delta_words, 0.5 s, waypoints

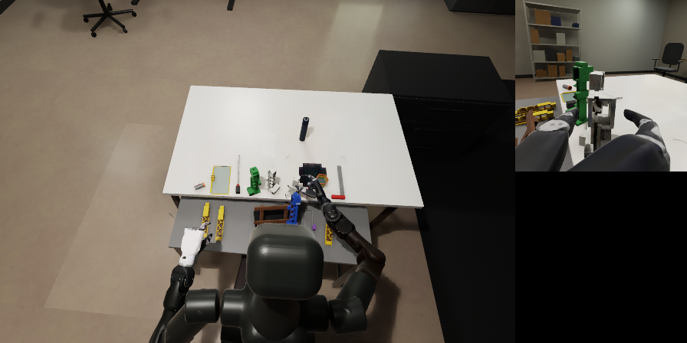R 203 1136 652, -91 0 42, 42 -4 90, 52, tips -10 77 175, -10 143 187, -17 88 124, -37 96 123, -56 103 119. L -190 1118 411, 49 53 70, -6 -77 63, 44, tips -11 89 166, -12 156 169, 6 108 114, 22 106 114, 43 109 112. Camera 1281, 1 85 53, 100 -1 0

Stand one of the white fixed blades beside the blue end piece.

R left 11 up 1 away 5 ccw 1 open 6t500500500i500500500 L right 0 tipaway 0 open 5t500501500i500500500
